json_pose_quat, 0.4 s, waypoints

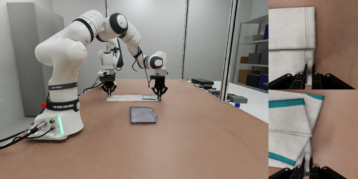R 486 2 24, 0 0 -100, 98 20 1, 12. L 74 76 22, 1 0 -100, -100 -7 -1, 12. Camera 331 -1159 340, -4 98 -21, 100 4 0
{"right": {"position": [0.486, 0.002, 0.024], "rotation": [0.001, 0.633, 0.774, 0.002], "gripper": 0.012}, "left": {"position": [0.074, 0.076, 0.022], "rotation": [0.002, -0.730, 0.683, -0.002], "gripper": 0.012}}

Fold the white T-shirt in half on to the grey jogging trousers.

{"right": {"position": [0.485, 0.001, 0.024], "rotation": [0.000, 0.633, 0.774, 0.000], "gripper": 0.000}, "left": {"position": [0.074, 0.079, 0.024], "rotation": [0.003, -0.730, 0.683, -0.001], "gripper": 0.000}}
